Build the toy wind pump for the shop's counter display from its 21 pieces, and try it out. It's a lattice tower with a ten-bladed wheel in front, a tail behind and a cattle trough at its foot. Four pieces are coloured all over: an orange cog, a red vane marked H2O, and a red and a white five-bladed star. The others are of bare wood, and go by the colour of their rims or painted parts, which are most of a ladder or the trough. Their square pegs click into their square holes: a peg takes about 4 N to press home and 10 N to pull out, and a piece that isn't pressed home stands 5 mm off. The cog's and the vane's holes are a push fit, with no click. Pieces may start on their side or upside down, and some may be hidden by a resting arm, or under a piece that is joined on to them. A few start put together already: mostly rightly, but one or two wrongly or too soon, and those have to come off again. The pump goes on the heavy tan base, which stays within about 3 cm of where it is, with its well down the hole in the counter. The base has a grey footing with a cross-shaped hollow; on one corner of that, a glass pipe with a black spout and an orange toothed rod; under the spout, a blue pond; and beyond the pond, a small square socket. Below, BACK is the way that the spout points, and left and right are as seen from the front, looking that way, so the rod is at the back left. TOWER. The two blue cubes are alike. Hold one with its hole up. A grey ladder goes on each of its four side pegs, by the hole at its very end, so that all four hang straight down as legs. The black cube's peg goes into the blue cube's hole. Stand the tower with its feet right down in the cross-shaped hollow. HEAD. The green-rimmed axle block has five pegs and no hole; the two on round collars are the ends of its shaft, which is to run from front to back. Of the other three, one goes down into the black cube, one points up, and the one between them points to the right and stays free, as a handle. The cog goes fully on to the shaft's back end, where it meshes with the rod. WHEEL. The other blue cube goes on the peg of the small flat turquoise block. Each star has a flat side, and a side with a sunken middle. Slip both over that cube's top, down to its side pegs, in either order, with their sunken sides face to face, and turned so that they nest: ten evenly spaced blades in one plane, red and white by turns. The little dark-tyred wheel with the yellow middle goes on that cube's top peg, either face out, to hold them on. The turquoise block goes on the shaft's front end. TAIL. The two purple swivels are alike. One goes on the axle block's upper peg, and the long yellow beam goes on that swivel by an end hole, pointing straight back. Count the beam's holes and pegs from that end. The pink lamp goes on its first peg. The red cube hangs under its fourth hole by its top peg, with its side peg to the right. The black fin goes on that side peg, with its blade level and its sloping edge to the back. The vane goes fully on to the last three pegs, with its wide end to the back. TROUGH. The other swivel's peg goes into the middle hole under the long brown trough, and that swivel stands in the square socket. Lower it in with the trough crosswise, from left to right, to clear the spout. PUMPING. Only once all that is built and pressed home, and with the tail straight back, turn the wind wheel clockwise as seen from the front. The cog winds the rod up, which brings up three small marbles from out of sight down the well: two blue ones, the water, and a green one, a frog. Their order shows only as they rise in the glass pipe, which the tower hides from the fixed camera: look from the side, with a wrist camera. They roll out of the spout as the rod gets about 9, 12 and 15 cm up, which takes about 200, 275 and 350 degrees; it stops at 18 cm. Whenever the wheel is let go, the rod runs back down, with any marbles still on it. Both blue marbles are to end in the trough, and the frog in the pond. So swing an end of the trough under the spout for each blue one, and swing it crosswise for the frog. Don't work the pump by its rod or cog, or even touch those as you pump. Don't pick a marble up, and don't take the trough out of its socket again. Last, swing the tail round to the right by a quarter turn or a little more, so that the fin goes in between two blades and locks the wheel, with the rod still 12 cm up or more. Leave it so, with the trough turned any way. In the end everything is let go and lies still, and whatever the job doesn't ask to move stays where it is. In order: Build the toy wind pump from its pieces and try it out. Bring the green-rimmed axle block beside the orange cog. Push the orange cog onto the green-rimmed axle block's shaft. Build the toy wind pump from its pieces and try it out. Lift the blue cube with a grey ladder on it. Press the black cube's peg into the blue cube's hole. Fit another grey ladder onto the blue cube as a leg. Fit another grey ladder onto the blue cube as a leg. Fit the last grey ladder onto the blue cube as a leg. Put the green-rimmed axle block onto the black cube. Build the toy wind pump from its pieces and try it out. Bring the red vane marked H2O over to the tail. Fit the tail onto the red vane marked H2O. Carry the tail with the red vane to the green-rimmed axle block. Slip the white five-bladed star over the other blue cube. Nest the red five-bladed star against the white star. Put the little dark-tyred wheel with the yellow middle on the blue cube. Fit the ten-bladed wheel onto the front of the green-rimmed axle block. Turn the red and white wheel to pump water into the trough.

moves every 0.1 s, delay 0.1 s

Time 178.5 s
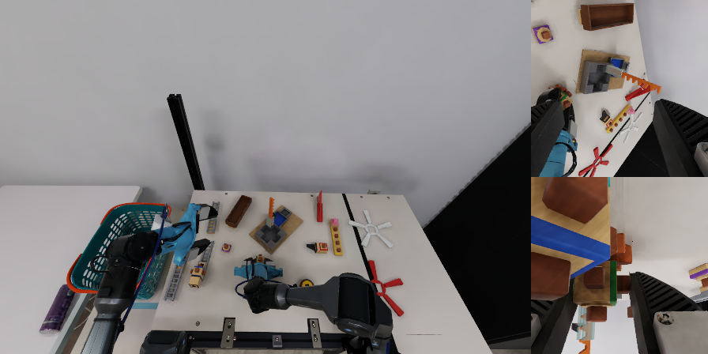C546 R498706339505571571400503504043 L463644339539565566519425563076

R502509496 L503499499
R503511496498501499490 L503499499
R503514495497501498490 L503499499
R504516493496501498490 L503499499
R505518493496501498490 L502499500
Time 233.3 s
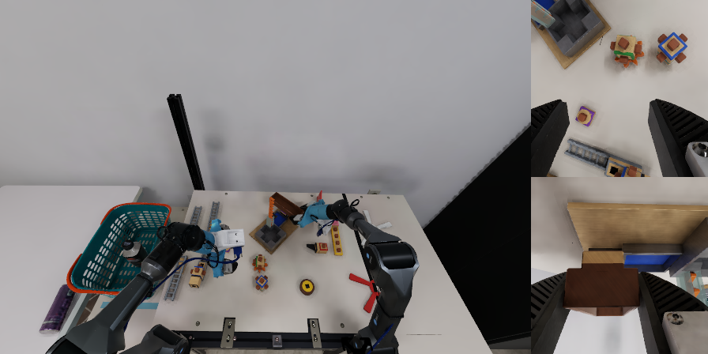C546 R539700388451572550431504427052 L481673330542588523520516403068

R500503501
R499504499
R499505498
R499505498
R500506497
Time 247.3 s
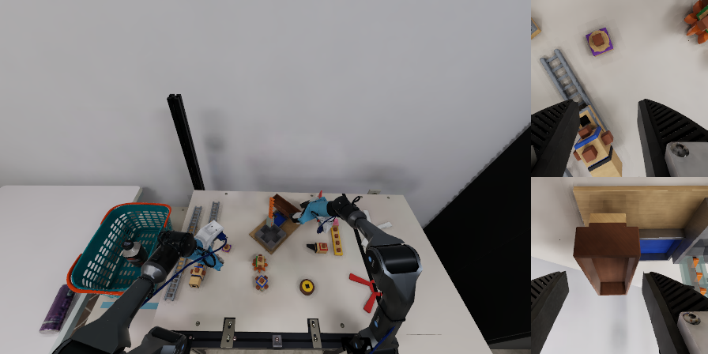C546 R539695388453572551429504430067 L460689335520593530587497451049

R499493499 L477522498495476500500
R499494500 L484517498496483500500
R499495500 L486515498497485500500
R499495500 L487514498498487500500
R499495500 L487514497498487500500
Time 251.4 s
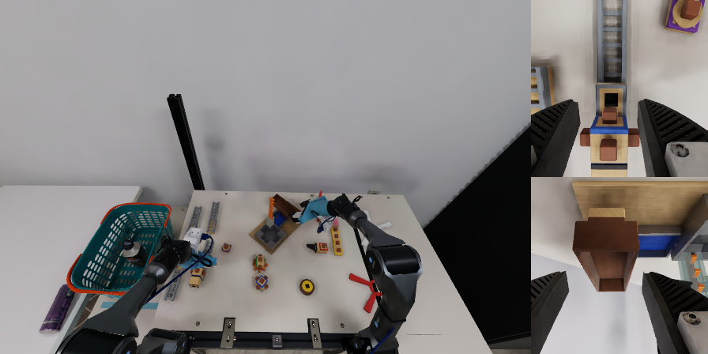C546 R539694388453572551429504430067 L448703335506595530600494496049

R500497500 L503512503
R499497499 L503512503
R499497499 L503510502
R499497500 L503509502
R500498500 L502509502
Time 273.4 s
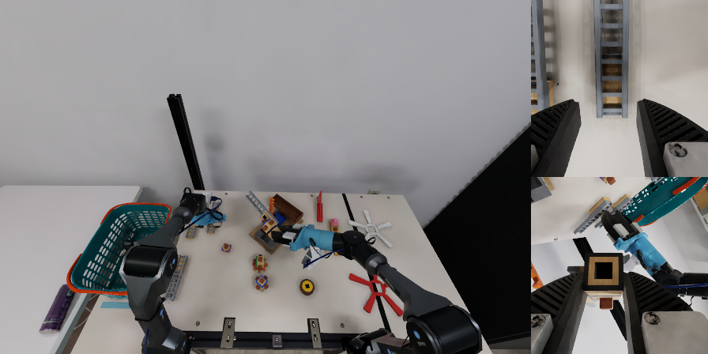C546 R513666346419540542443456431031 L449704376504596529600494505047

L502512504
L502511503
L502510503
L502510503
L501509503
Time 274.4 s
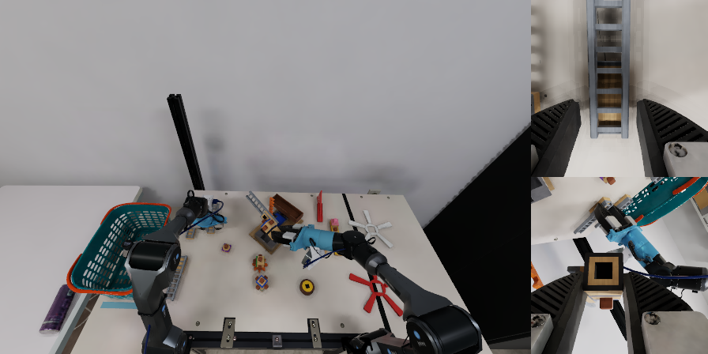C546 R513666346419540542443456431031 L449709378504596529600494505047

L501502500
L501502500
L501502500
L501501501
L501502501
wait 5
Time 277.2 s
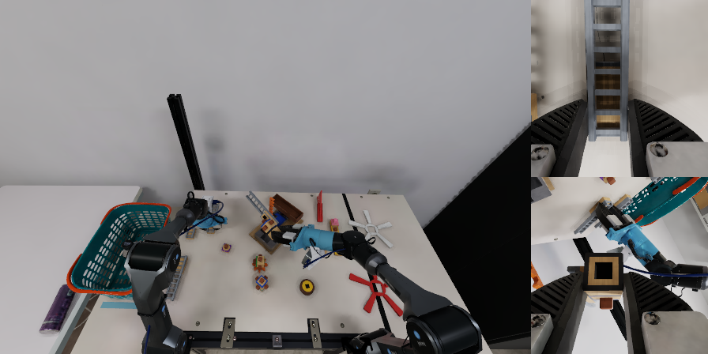C546 R513665346419539543442457430031 L450710378505595531600493506031

R527470514512507502490 L503474500501501500490
R532472516513508500490 L506467502502501499490
R532477516513507499490 L507466504503502498490
R532484517512505495490 L519466507507503496490
R533490518511504492490 L529465508511505494490
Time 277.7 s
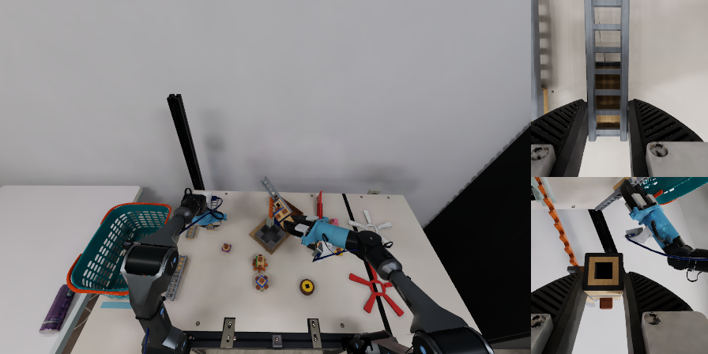C546 R525656352424532557435469431031 L451702378506594532599491506031

R531494517510503491490 L532467509512506493490
R521496511507502493490 L535467509513507492490
R513498505504500495490 L537469508514507492490
R508499502502500497490 L538469507514506491490
R505499501 L539467506515506491490
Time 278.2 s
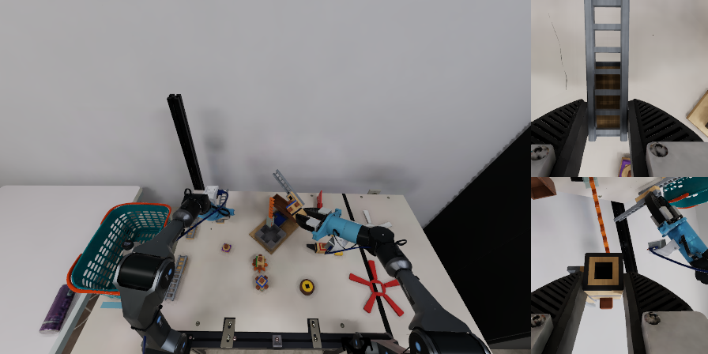C546 R534654356429534562430482430031 L464691380520587546598479498031

R503500501 L539465505515505490490
L539464504515505490490
L538463503515505490490
L538463501515505490490
L537463499515504490490
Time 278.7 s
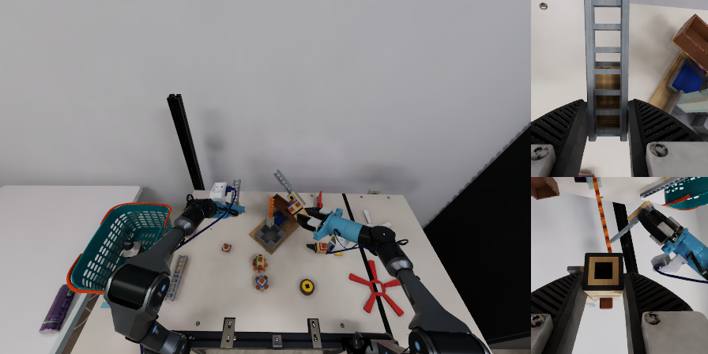C546 R535654357430534562430483431031 L479679380534573559593466488031

L537462497514503489490
L536461495514503488490
L534461495514502488490
L533461492514501487490
L533460489513501485490
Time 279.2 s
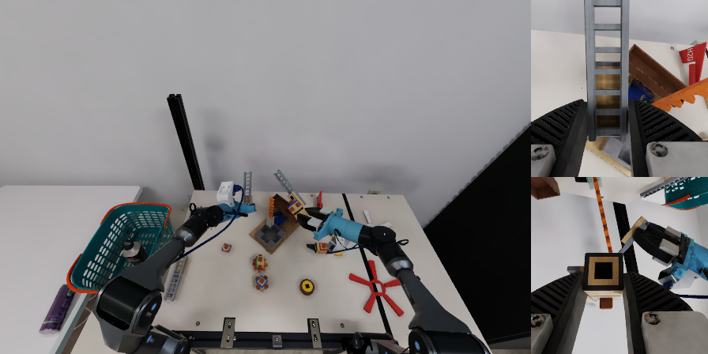C546 R535654357430534562430482431031 L492667377546556569586453481031

L529463489512500486490
L528463486511499485490
L527463482511497483490
L522468484509498486490
L518471480507496484490
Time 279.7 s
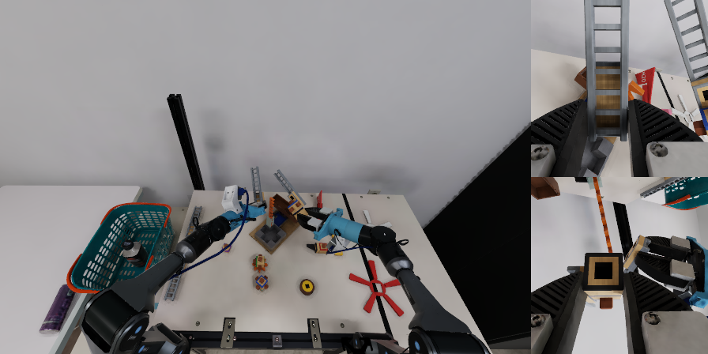C546 R535654357430534562430483431031 L503656370554536576574437477031

L517472474505494482490
R500499500 L514479466502492479490
L509485463499491477490
R500491501502502499490 L501496462495490480490
R500483501503503499490 L496503462492489482490
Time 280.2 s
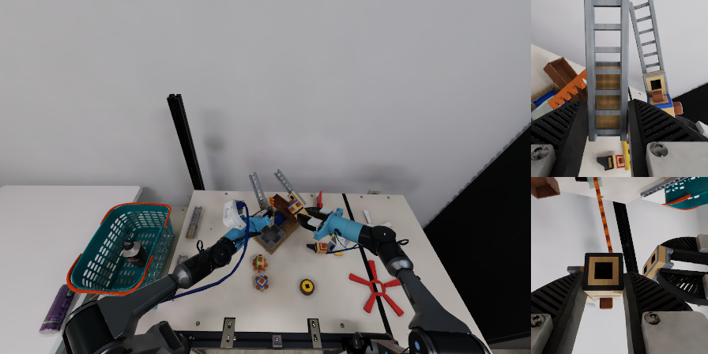C546 R535654357430534562430483431031 L507651357552523582558420486031

R500483501503503499490 L495503472493492487490
R492481495504502500490 L492508473492493491490
R485480489505502501490 L492512471491494493490
R482478486506502502490 L492515469490495493490
R479495483500500503490 L492514473491496495490
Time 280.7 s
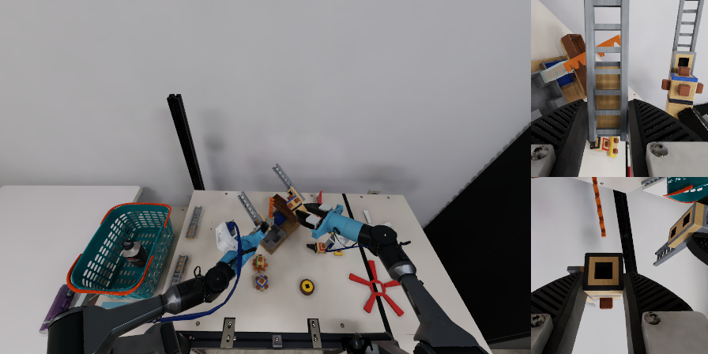C546 R531645354430529566429489430031 L502658344545529585545411507031

R477514482493499504490 L493511478493497496490
R478526482489499504490 L495508481495499497490
R481533483487499504490 L498503488497500498490
R484536485486499503490 L501499493
R486538487485499503490 L503495497
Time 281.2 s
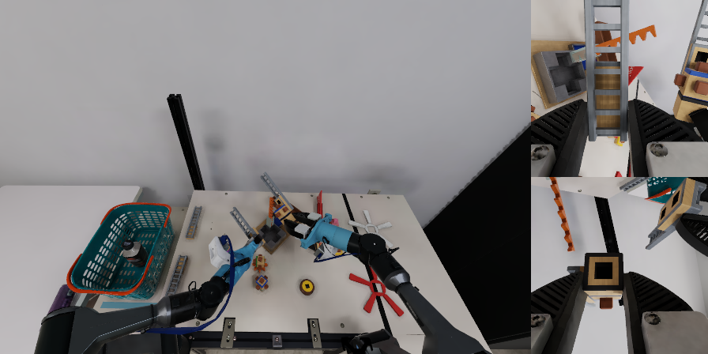C546 R521652347426532559433478429031 L498663338541535584541411517031

R490532491488500502490 L504494497
R493530492488501501490 L505494498502503500490
R494528493489501500490 L505494498502503500490
R495527493489500500490 L505494498502503500490
R495525493490500500490 L505494498502503500490
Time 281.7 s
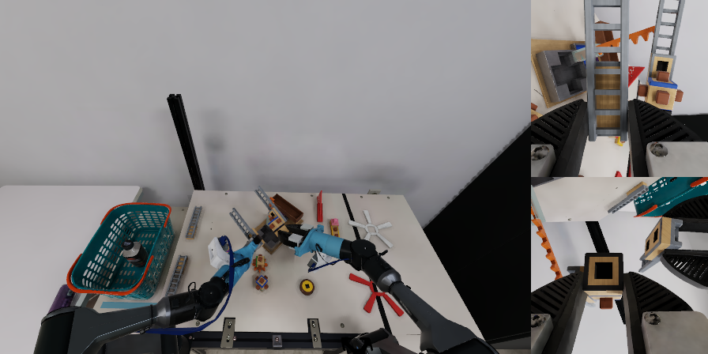C546 R518662343424539553435467432031 L498663338541536584541411518031

R496522494491500500490 L505493498502503500490
R496519493492500500490 L505494498
R497517494493501500490 L505495498
R497514495494501500490 L505496498
R498514496495501500490 L505496499
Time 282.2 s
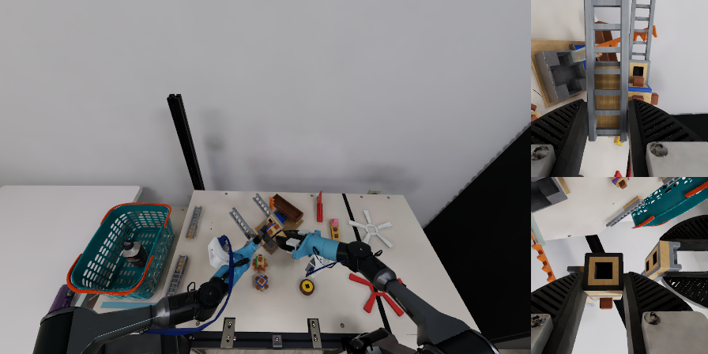C546 R516667341424542550436462433031 L498663338541535584541410517031

R498515496494501500490 L504496499
R498516495494501499490 L504496499
R499514496495500499490 L504496499
R500512497496501499490 L504496499
R500510498496501499490 L504496499
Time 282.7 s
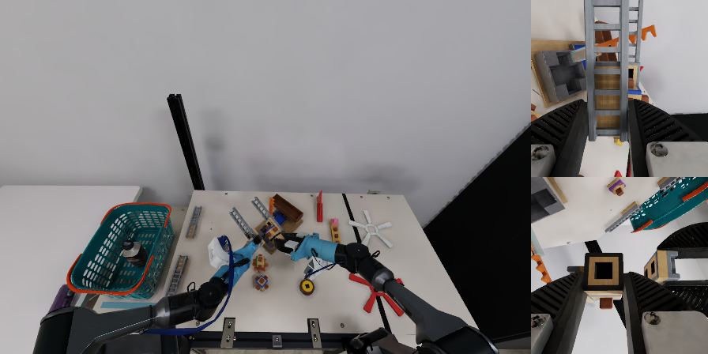C546 R516669340424543548436460435031 L498663338542535584541410517031

R500509498497501500490 L504496499
R500508498497501500490 L504496499
R500509498 L504496499
R500509498 L503497499
R500508498 L502497500
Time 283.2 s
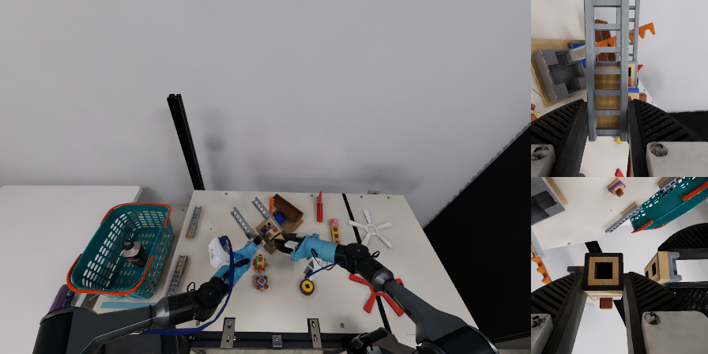C546 R516669340424543548436459435031 L499662338542535584542411516031

R500508498497500499490 L502497500
R500508498497500499490 L502497500
R500508498 L502497500
R500508498 L502497500
R500508498 L502497500
R499508498 L502497500
R499507497 L502497500
R499507497 L502497500
R500506498 L502497500
R500506498 L502497500
R499506497 L502498500
R499506497 L501498500
R499506497
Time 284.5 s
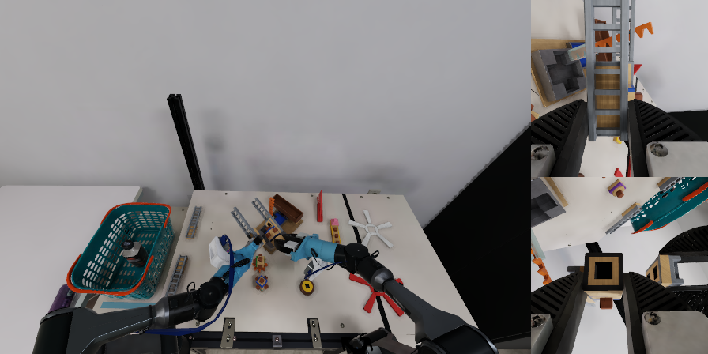C546 R516670340424543548436458436031 L499662338543534584542411515031

R500506498
R500506498
R500506498
R499506498
R499506498
R500505498
R500505498
R500505498
R500505498 L504500504501499500490
R500505498 L507500507
R499505497 L509500508502498500490
R499505497 L508504508
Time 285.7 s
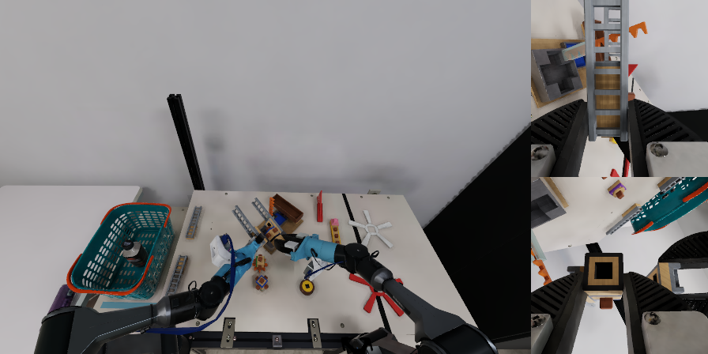C546 R516670340424543548436458436031 L501660338544532584541410514031

R500505498 L506505509
R500505498 L505505509
R500505498 L504505510501497501490
R500505498 L502505507
R500505498 L501505506
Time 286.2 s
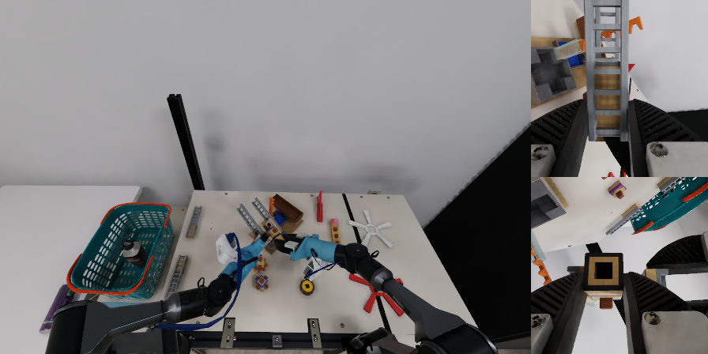C546 R516670340424543548436458436031 L505661340544531584541410513031

R500505498 L499505506
R500505498 L498504506
R500505498 L498504505
R500505498 L497504505
R499505497 L497504505
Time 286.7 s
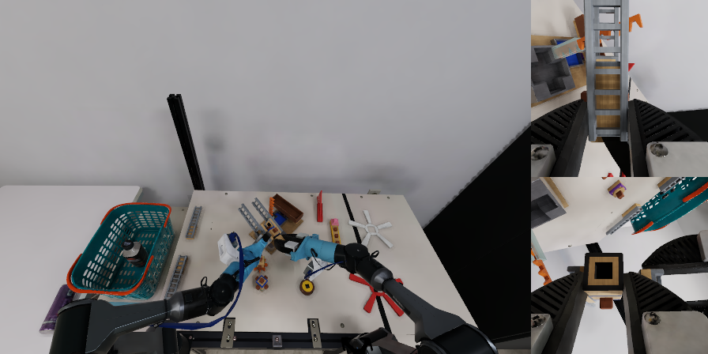C546 R516670340424544548436458436031 L505661340544531584541409512031

R499505498 L496504505
R500504498 L496504505
R500503499 L496504504
R500503499 L497504504
R500503498 L497504504
R500503498 L497504504
R500503499 L497504504
R500503499 L497504504
R500503499 L497503504
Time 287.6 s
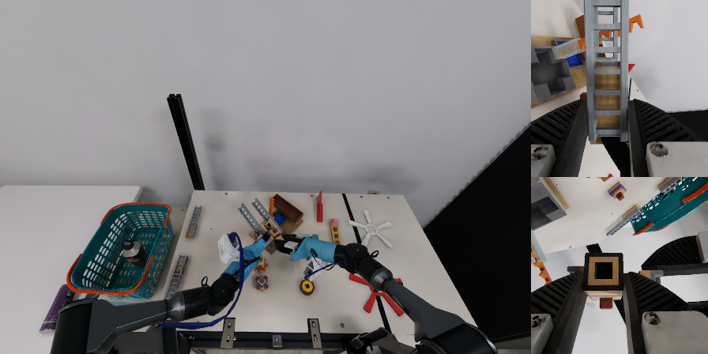C546 R516670340424544548436458436031 L505662341543532585541410513031

R500503499 L497501503
R500503499 L498500502
R500502499
hold
hold
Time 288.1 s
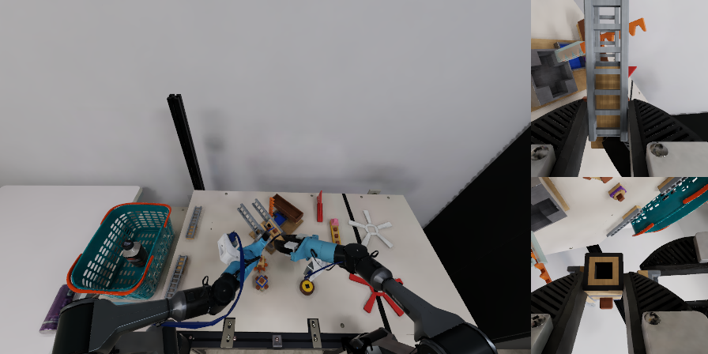C546 R516671340424544547436458436031 L504662342542531585541410513031

hold
L499502500
L499504501500499501490
L499504500
L499504500
L499503499
L500503499
L500503499
L499503499
L499503499
L500503498
L500503498
L500503498
